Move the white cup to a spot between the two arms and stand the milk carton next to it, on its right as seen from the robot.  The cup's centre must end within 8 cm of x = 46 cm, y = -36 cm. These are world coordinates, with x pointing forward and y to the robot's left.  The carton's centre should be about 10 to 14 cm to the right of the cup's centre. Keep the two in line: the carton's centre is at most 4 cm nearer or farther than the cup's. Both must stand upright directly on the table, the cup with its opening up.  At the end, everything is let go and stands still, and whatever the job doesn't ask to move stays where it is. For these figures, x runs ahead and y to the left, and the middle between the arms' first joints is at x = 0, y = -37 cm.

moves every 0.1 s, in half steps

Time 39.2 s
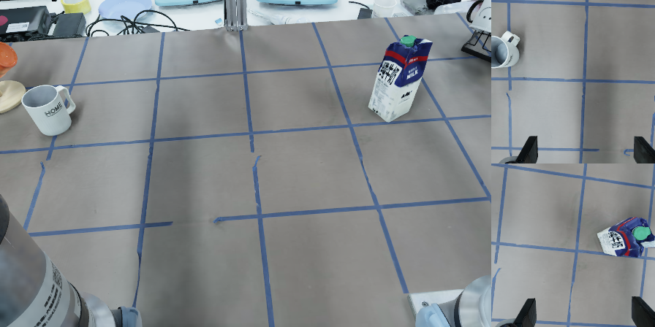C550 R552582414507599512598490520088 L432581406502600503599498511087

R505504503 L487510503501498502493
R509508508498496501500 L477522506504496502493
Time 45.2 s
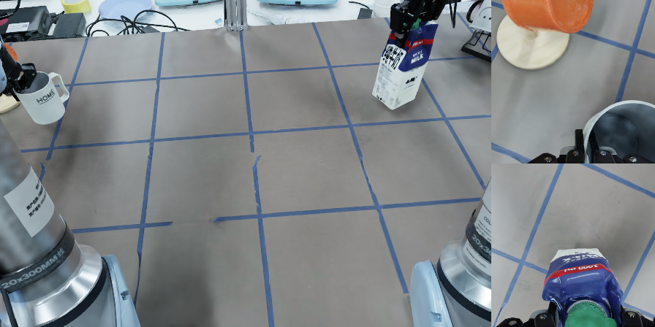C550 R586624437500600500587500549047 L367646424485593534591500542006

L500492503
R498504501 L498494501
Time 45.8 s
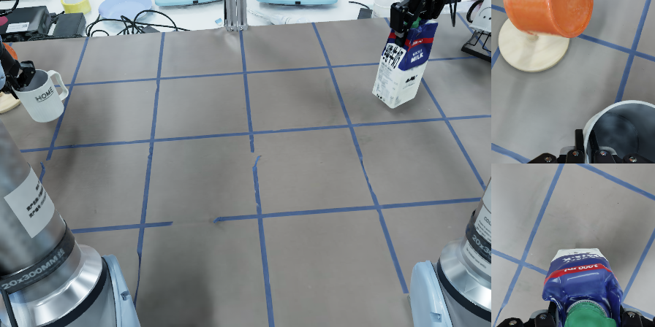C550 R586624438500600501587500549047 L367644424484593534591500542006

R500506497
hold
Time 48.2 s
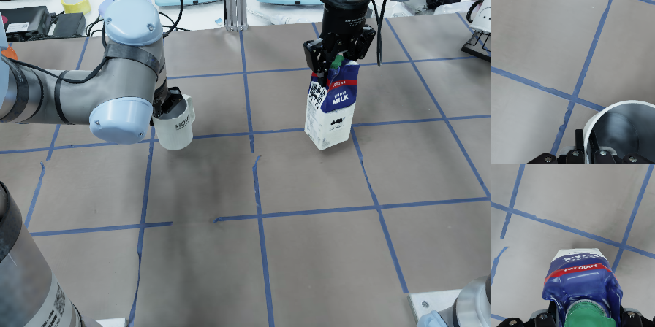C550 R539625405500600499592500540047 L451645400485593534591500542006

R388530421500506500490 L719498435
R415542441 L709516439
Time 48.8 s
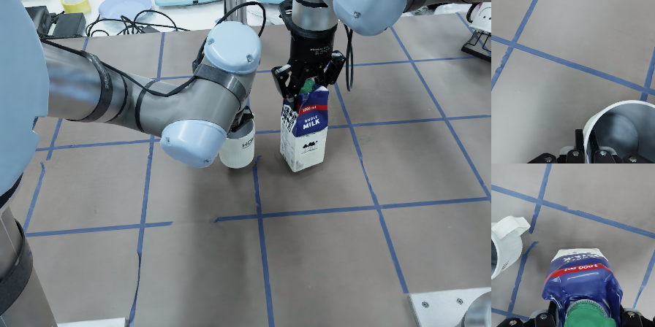C550 R526632396500600499593500538047 L483650391484593534591500542006

R495528497 L535548492
R496520498 L517534496
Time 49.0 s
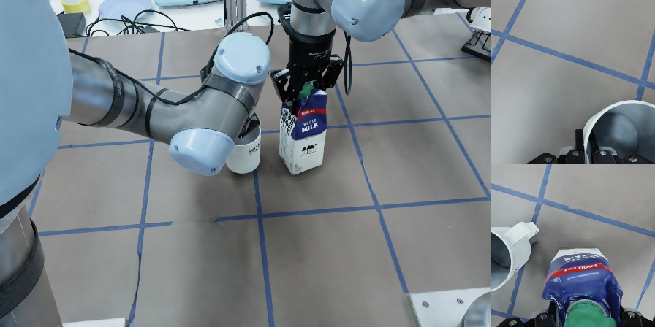C550 R526633396500600499593500537047 L485653390484593534591500542006

R499514498 L509520498
R499508498 L504512499
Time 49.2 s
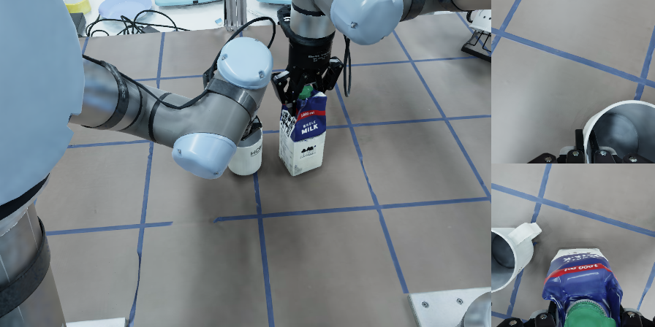C550 R526634396500600499593500537047 L486655390484593534591500542006

R500504500 L502506499
hold
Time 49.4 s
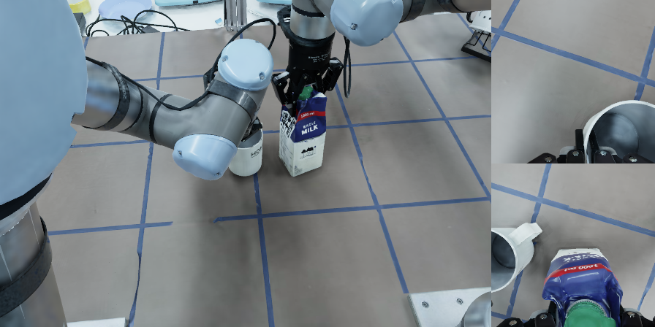C550 R526635396500600499593500537047 L486655390484593534591500542006

hold
hold
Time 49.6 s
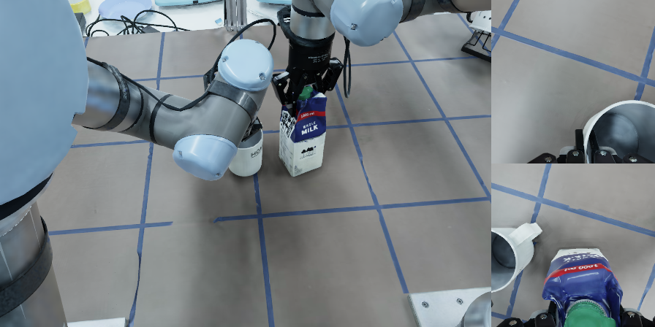C550 R526635396500600499593500537047 L486655390484593534591500542006

R498500501500500500540 L500500500500500500539
R500500500500500500540 L500500500500500500539
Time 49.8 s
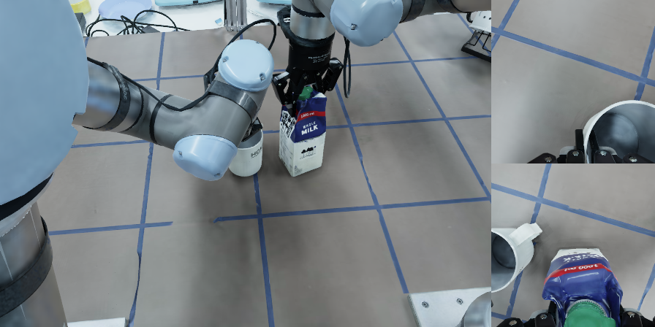C550 R526635396500600499593500537047 L486655390484593534591500542006

R500500500500500500540 L500500500500500500539
R500500500500500500540 L500500500500500500539
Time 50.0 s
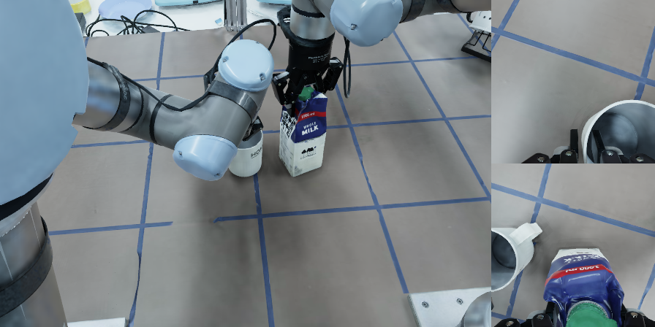C550 R526635396500600499593500537059 L486655390484593534591500542024

R500500500500500500537 L500500500500500500530
R500500500500500500520 L500500500500500500514
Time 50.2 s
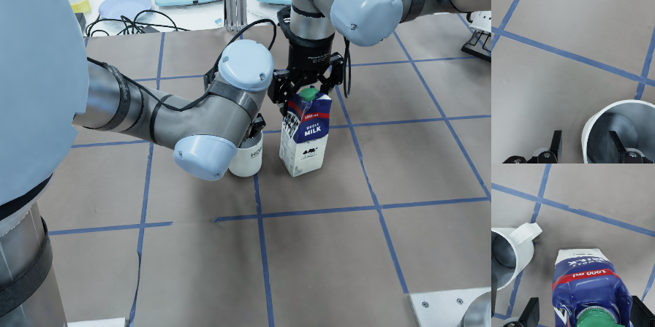C550 R526635396500600499593500537085 L486655390484593534591500542046

R500500500500500500505
hold
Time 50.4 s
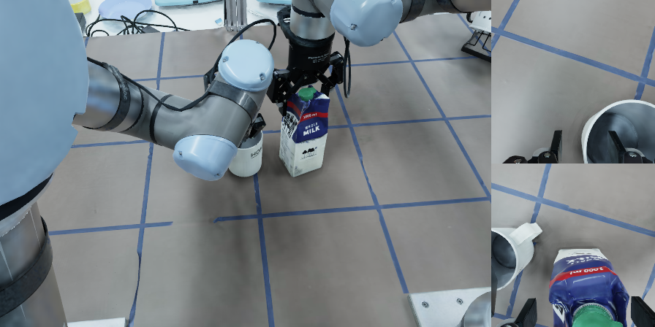C550 R526635396500600499593500537087 L486655390484593534591500542045

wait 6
R500484500 L500484500
R500468500 L500468500
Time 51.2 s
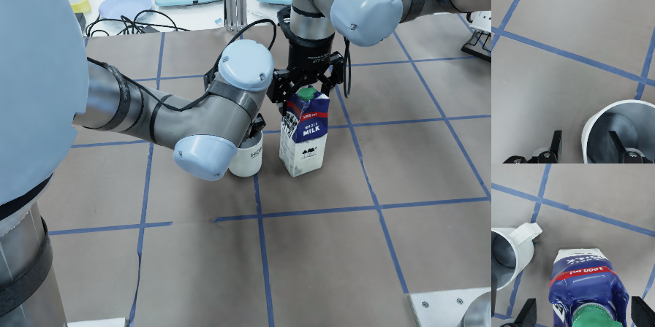C550 R526635396500600499593500537087 L486655390484593534591500542045

R500420500 L500420500
R501376502 L498374501
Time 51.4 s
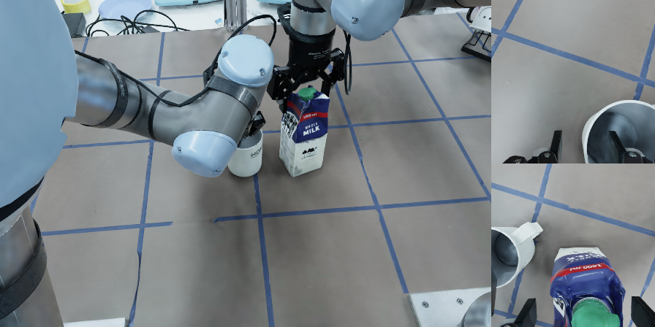C550 R526631396500600499593500537087 L486652390484593534591500542045

R520344502 L480344501500500500540
R539328504 L462326498500500500540
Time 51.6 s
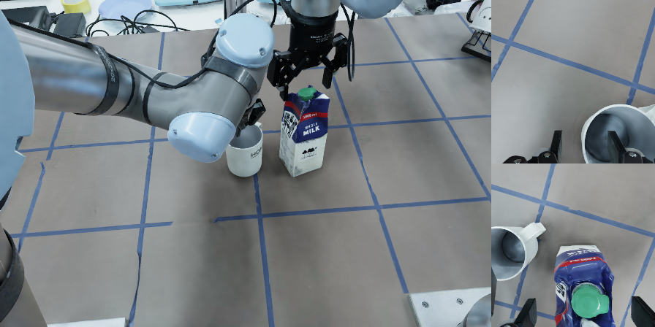C550 R526623396500600499593500538087 L486643390484593534591500542045

R548350504 L451350497500500500540
R551378505 L449378495500500500540
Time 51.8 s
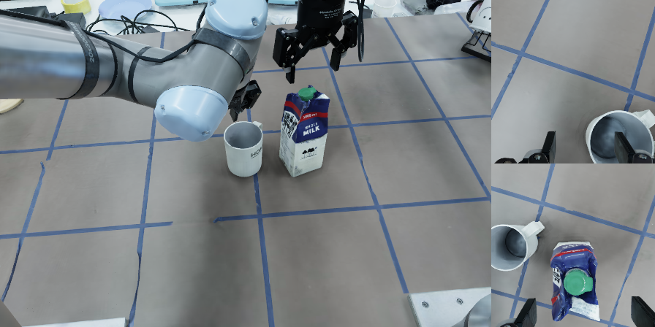C550 R529613396500600499593500538087 L483633389484593534591501542065

R538418502 L462418498500500500530
R525450502 L475450498500500500514
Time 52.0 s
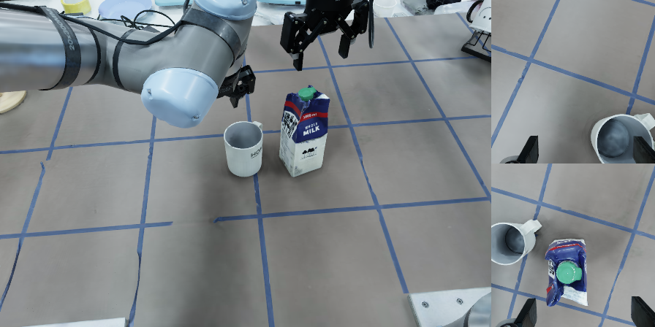C550 R532607396500600499593500538087 L480628389484593533591501542086

R514472501 L487472500
R507484502 L493484501
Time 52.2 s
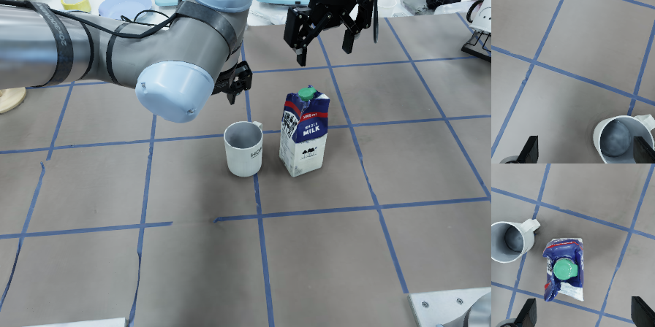C550 R532606396500600499593500538087 L479626389484593533591501542086

R504490502 L498490501
R504494502 L498492501
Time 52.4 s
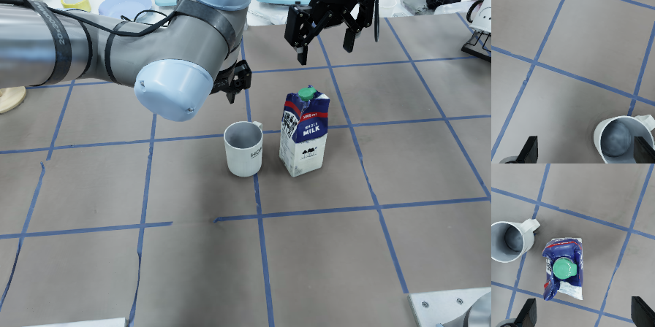C550 R533605396500600499593500538087 L479626389484593533591501542087

R501496502 L500494500
hold
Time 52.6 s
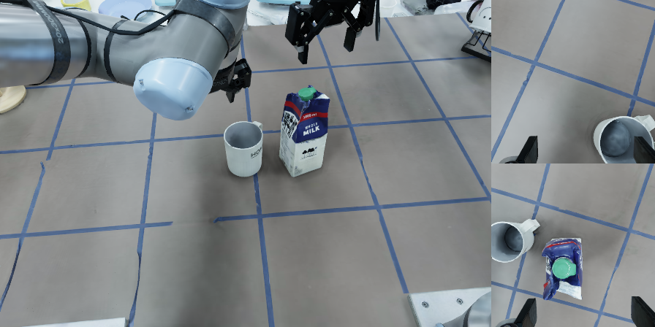C550 R533605397500600499593500538087 L479625389484593533591501542087

hold
hold
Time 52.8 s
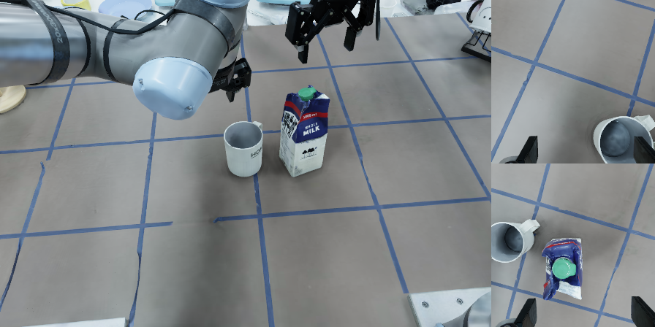C550 R533605397500600499593500538087 L479625389484593534591501542087

hold
hold
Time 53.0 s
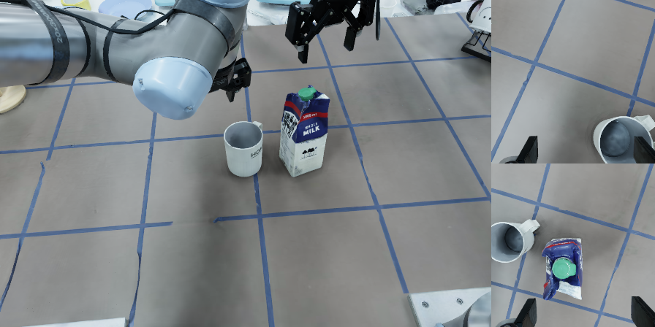C550 R533605397500600499593500538087 L479625389484593534591500542087

hold
hold
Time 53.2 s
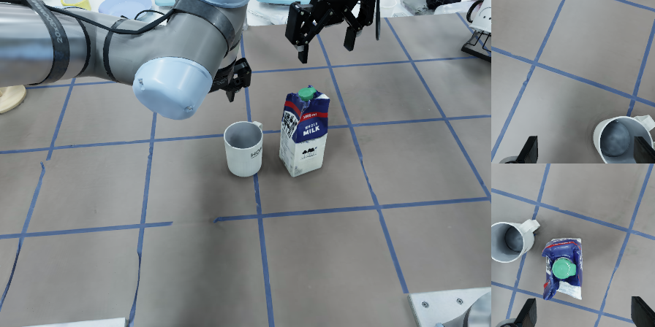C550 R533605397500600499593500538087 L479625389484593534591500542087

hold
hold
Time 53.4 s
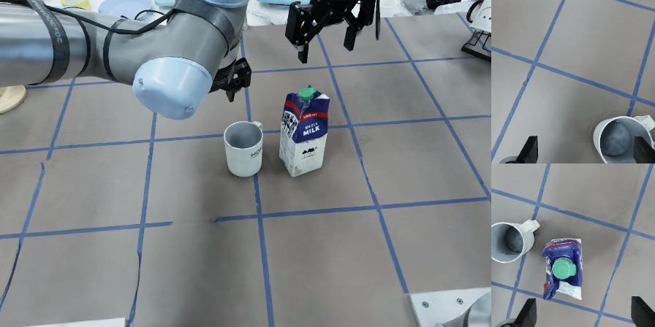C550 R533605397500600500593500537087 L479625389484593534591500542087

hold
hold
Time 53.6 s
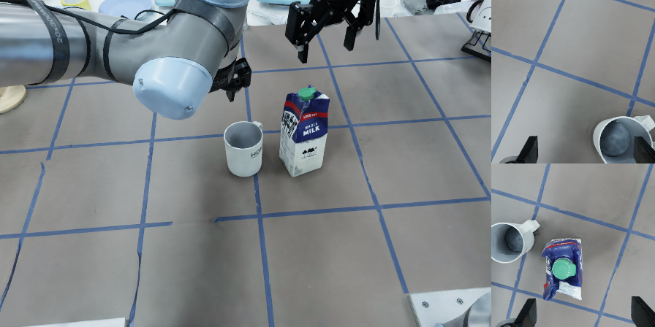C550 R533605397500600500593500537087 L479625389484593534591500542087

hold
hold
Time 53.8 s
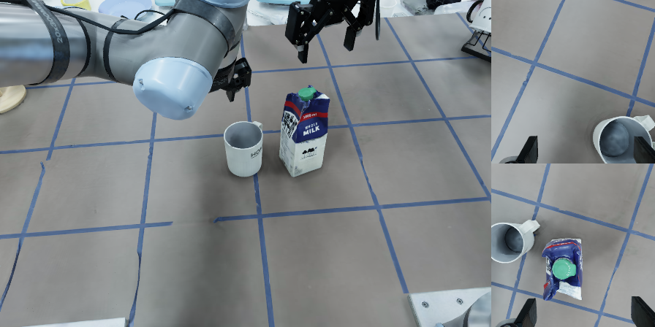C550 R533605397500600500593500537087 L479625389484593534591500542087

done
